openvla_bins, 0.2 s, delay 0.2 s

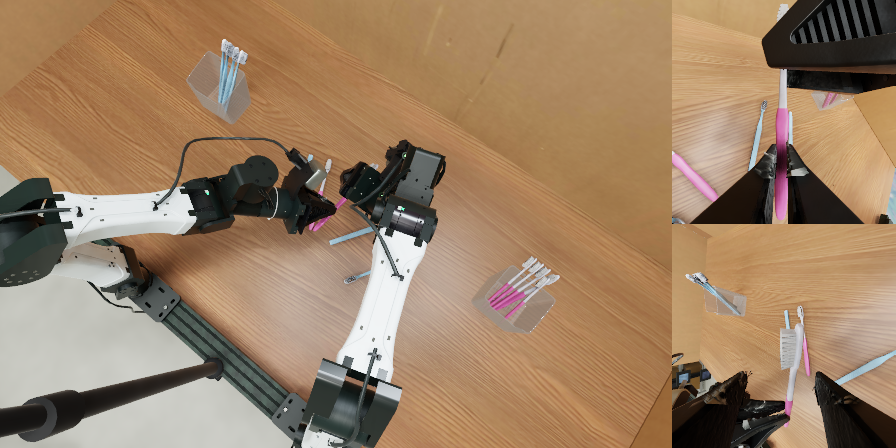R 39 -75 789, -40 -34 85, 72 45 52, 54. L -13 -30 813, 88 8 47, 33 62 -72, 11. Camera 946, 1 -26 -97

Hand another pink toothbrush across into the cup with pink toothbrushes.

129 127 127 129 129 127 142 125 128 132 128 127 130 0
